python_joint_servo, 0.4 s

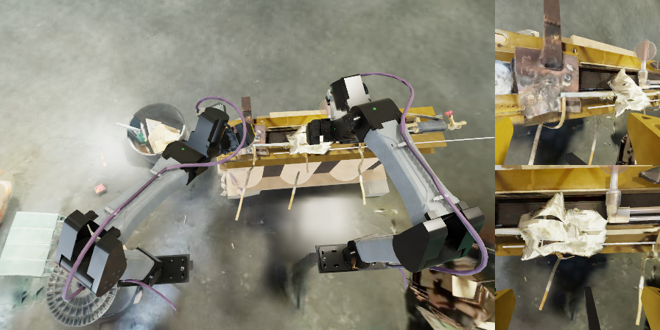R joints 12 89 80 -64 4 11, 333 -238 172, 30 0 -95, 1 -100 1, 92. L joints -36 93 66 -20 2 -47, 355 33 156, 54 -44 -72, 1 -85 53, 82. Camera 19 17 866, 32 -2 -95, -6 -100 0
right.servo_j([0.217, 1.560, 1.400, -1.115, 0.066, 0.196])
right.gripper.move(0.092)
left.servo_j([-0.627, 1.615, 1.158, -0.341, 0.039, -0.821])
left.gripper.move(0.082)

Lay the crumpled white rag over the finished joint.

finish()
